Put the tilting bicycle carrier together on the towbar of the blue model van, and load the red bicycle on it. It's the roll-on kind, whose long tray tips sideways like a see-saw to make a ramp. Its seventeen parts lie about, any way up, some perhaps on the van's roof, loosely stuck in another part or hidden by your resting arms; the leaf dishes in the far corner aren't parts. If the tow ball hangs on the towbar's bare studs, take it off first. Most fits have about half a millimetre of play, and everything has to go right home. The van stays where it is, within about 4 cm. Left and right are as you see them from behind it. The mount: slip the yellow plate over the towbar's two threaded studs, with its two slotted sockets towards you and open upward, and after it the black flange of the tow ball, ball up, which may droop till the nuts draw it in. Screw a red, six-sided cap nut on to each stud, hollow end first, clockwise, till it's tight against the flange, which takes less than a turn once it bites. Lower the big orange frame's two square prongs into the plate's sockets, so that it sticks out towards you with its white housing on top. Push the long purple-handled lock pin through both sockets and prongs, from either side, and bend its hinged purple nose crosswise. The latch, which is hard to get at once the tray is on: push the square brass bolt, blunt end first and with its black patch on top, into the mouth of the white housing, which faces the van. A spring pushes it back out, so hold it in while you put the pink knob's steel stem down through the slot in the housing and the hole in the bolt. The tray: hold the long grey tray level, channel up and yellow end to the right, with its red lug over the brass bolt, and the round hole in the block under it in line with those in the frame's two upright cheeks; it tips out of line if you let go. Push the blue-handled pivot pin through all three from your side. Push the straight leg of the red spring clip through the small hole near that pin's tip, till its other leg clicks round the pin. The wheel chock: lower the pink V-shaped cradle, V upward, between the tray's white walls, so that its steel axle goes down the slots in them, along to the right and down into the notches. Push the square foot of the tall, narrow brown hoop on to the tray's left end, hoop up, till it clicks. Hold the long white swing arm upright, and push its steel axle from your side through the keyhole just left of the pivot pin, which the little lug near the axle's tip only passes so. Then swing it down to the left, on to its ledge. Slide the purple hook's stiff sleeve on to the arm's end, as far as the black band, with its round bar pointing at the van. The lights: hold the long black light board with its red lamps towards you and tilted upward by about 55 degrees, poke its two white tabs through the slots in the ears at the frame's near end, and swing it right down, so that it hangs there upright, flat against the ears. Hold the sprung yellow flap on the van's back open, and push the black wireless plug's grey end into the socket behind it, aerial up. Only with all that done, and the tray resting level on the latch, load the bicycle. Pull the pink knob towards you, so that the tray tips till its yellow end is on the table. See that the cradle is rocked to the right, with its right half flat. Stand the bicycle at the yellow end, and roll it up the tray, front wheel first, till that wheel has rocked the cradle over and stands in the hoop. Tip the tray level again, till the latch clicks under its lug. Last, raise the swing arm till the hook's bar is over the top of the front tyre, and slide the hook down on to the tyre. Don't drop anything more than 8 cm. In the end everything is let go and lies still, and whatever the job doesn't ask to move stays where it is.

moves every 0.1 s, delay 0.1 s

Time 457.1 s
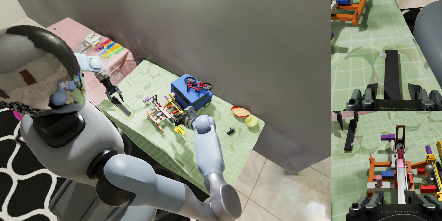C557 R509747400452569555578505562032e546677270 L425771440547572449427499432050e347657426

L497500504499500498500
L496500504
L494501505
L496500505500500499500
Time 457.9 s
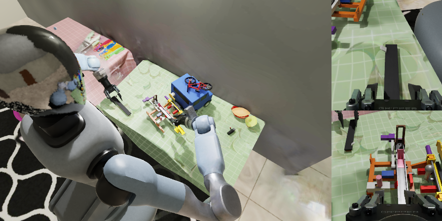C557 R509747400452569555578505562032e546677270 L423771442549570448427501432050e347659425

hold
hold
hold
hold
hold
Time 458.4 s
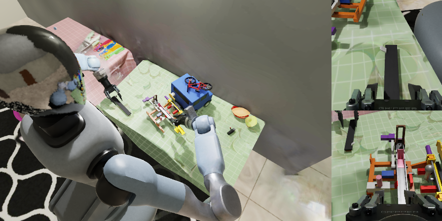C557 R509747400452569555578505562032e546677270 L423771442549570448427501432050e347659425

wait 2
L507503492
L513504486501500501500
L515504484501501501500
L508502490
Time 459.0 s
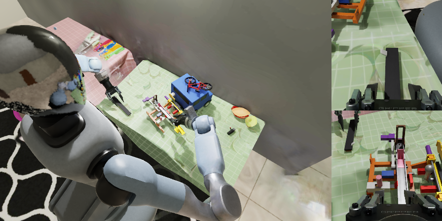C557 R509747400452569555578505562032e546677270 L427772437548571449426500432050e347659425

L506504493
L506506493
L506507492
L504504495
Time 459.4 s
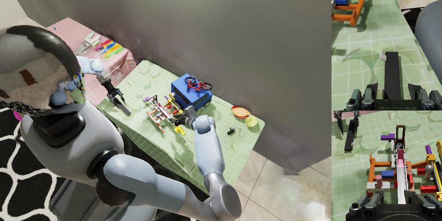C557 R509747400452569555578505562032e546677270 L429774435548571449426501432050e347660425

L503504496
L503505497
L504506496
L504505496
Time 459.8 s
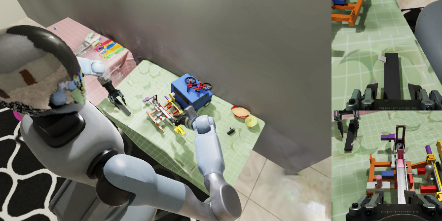C557 R509747400452569555578505562032e546677270 L430775434548571448426501432050e347661425

L503505497
L502505497e500507497
L501503498e499506497
hold
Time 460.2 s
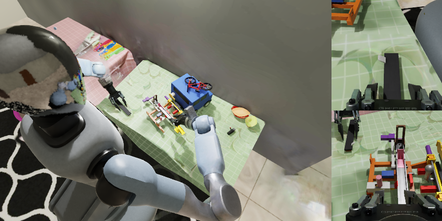C557 R509747400452569555578505562032e546677270 L431777433548571448426500432050e348662425

hold
hold
hold
L500500500500500501460
L500500500500500501460
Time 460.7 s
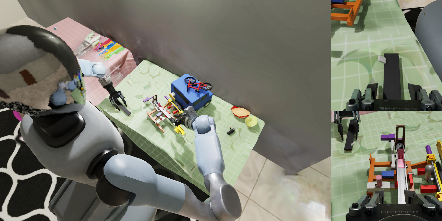C557 R509747400452569555578505562032e546677270 L430777433547572449427500432039e348663424

L502499500500500500461
L502500500500500500475
L501500500500500500475
L501500500500500500475
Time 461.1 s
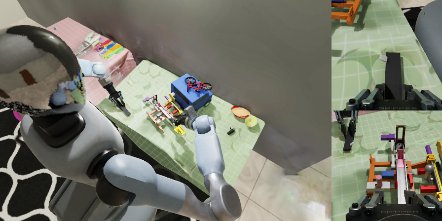C557 R509747400452569555578505562032e546677270 L431777433547571448426500432026e348663424

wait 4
L500500500500500500519
L500500500500500500519
L500500500500500500516
L500500500500500500505
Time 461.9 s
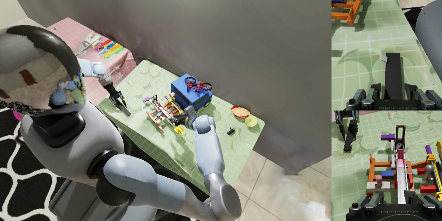C557 R509747400452569555578505562032e546677270 L431777433547572449426500432043e348663424

hold
hold
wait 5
L500500500500500500460
L500500500500500500460
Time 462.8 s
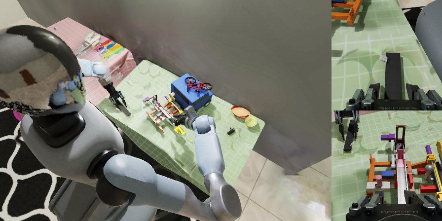C557 R509747400452569555578505562032e546677270 L431777433547572449426500432032e348663424

L500500500500500500469
L500500500500500500475
L500500500500500500475
L500500500500500500475
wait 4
R504491488500500500507 L500493500
R508483477500500500507 L500487500
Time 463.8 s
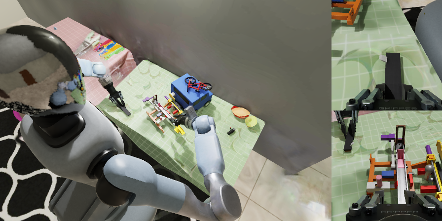C557 R509746398452569554578506562034e546676268 L431776433547572448426500432026e347662424

R510478473500500499505 L500483501
R503485483 L500488501
R498487483503497498500 L505493497505506497490
R495486477504495496500 L509496494510512495490
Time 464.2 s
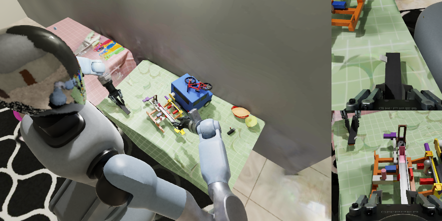C557 R512739389452569555577503563039e547670259 L431773433546573449424502435026e346660424

R497490482506492491500 L513494492511514494490
R494494493509489488500 L513493492511514494490
R493497496509488488500 L513493493511514493490
R494498495508489489500 L513493492510514493490
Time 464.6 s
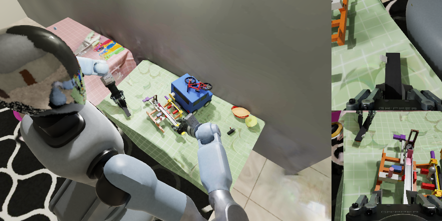C557 R511736384456570556567484573039e546665253 L436771430542578453413519454026e345658424

R494498496508489489500 L512493492510514494490
R494499497509489488500 L513493492511514493490
R494498498509489488500 L513493492510514493490
R493499497508489489500 L512493491510514494490
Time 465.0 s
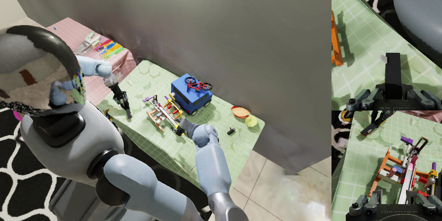C557 R510736383459570559547461579039e546663251 L440770426539582457408533480026e345658424

R492499498508489489500 L513493492510514493490
R493500498509489488500 L513493491510515493490
R492500498509488488500 L511494493510514494490
R492501498508489489500 L513492492509514493490
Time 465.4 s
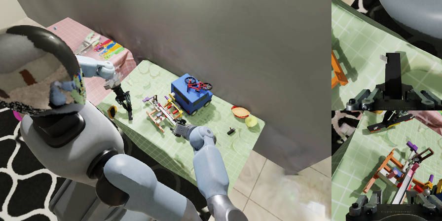C557 R508736383462569561528445579039e546662249 L444768424537585462409542503026e345658424

R492500499508489489500 L512493491509515493490
R492501499508489489500 L512494491508516493490
R492500500508489489500 L512494491508516493490
R492501499508489489500 L512494493508515494490
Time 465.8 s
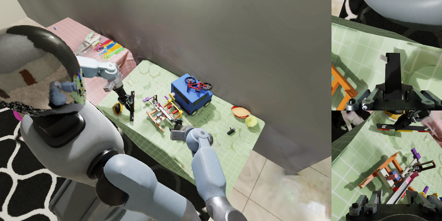C557 R506735383464568564504433574039e546662248 L449766421537586465417548529026e345658425

R492501500509489489500e497504496 L511494492507516494490
R492501500508489489500e496505496 L512494492507516493490
R493500501508489489500 L511494493507516494490
R493499502509489488500 L510494493506517495490e516480515
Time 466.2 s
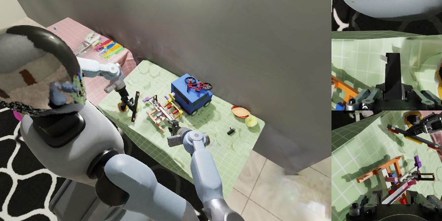C557 R504736383465566567480425563039e545662247 L453765419537587466431550553026e348657426

R492500501509489488500 L509494495506518495490
R491501501508489489500 L507495496506517496490
R493501501508489489500 L507496496506517496490
R492501501509489489500 L508495495505518496490
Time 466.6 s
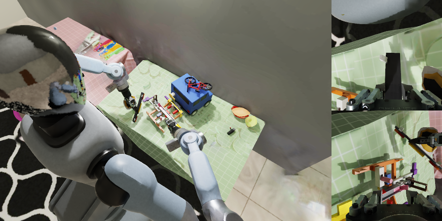C557 R502736385466563570457424548039e545663247 L457763417534587465451548573026e355650432

R492501501508489489500 L507495496505518497490
R492501501508489489500 L507495498505517497490
R493500502509489489500 L507494498505517498490
R492501501508489489500 L507494498505518498490e525483510
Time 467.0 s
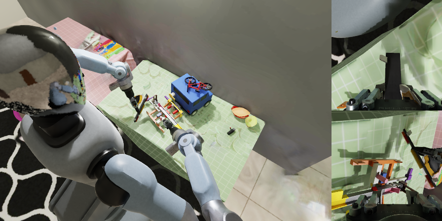C557 R500735386465560572437428529039e544663247 L460761415528588463475544586026e364645436

R493502502508489489500 L508494499504518498490
R493501503508489489500 L506495500504518499490
R495502502508489489500 L507494499505518499490
R495501503508489488500 L508493498505517499490e532476507
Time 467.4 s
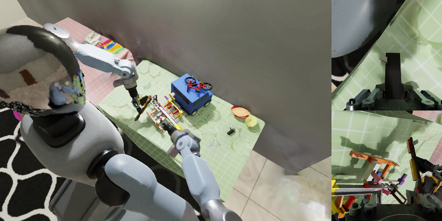C557 R497736387463557574420440506039e545664247 L464758413519590462504538592026e376638439

R496501504508490488500 L507493498504517500490e537471506
R495500504509490489500 L505493502505519501490
R496501503509489489500e498506501 L506494501505518500490
R496501503508489488500 L508493499504518500490
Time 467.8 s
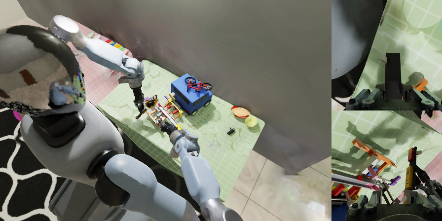C557 R495735388460554575412454487039e545665248 L466756413510593464526533591026e388630440

R497501504508490489500 L507493499504518500490e539471497
R496500504509490489500 L508493500505518500490e542468494
R497501504509490488500 L505493502506518501490
R496500504509489488500 L507493501505518501490
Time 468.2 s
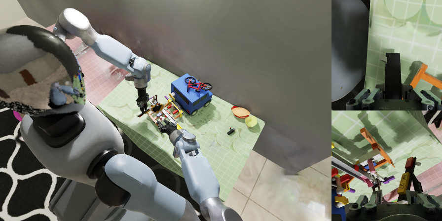C557 R493735389458551575409475466039e545667251 L469752412500595469553527581026e403620438

R489498514505493493500 L507493500504515501490
R485498521 L506495500503512501490e526482491
R484495521 L503497500502509501490e522483491
R489497516501499499500 L502497502502507501490
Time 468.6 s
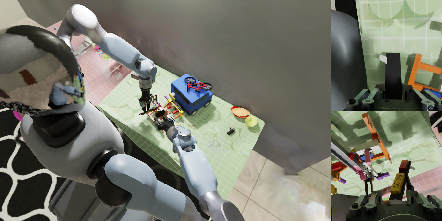C557 R488734396457550575410480461039e545670255 L472751411494596473565525572026e412616436

R495498509 L504495502503511501490
R500500503 L507493500504516501490
R502502500 L506495500503510500490
L504496501503509500490
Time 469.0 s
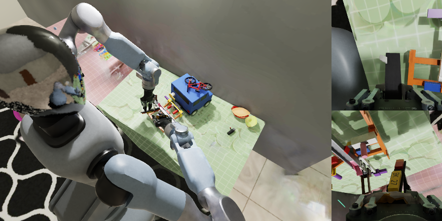C557 R487733398456550575410481460039e546672258 L474749411489597478576522561026e419612433

L504496501503511501490
L506495498502511501490
L504498501501506500490
L503498501502506500490
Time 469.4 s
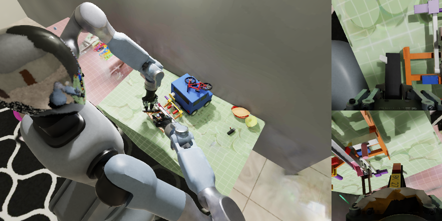C557 R487734398456550575410481460039e546672258 L476747411486598483583521551026e424609430

L503497501502508501490
L504496499502509501490
L504496501503509501490
L502497500502505501490
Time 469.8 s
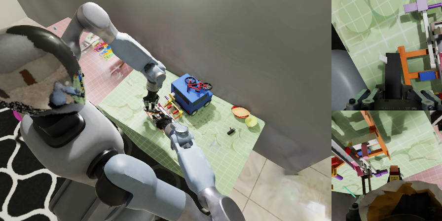C557 R487734398456550575410481460039e546672258 L477746411483598488589520540026e427608428

Le497504503
Le494505505
hold
hold
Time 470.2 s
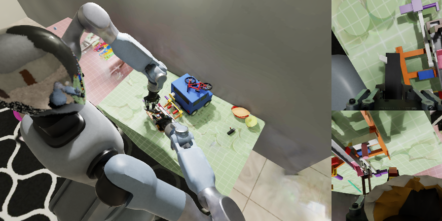C557 R487734398456550575410481460039e546672259 L478746411483598489590520540026e427608428

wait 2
R495504506
R492508511
R490508510500501500500
R494508508
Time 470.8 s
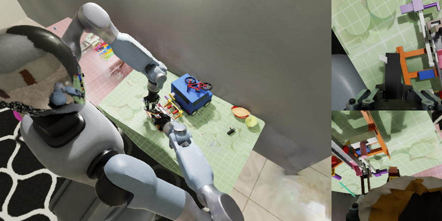C557 R485736402458550576410482461039e545675261 L477746411483598489589521540026e427609428

R493507506
R496505506
R498504503
R498503502
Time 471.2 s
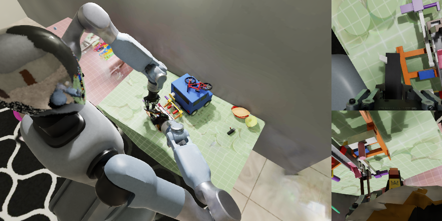C557 R483738404458550576410482462039e545677264 L477746411483598489589520540026e427609428

R497503503
R496503504
R497504504
R497504503
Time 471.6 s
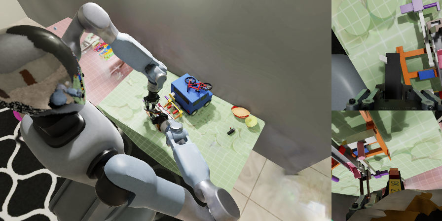C557 R482739405458550576410482461039e545678266 L477746411483598489589520540026e427609428

R498503501
hold
hold
hold
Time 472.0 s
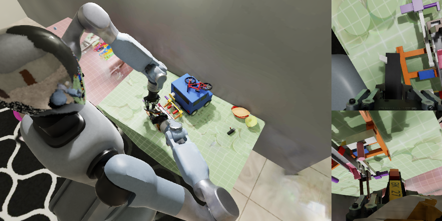C557 R482739406458550576410481462039e544679266 L477746411483598489589520540026e427609428

hold
R499500500499500500461
R500500500499500500461
R500498501500500501473
R501498501501500500481
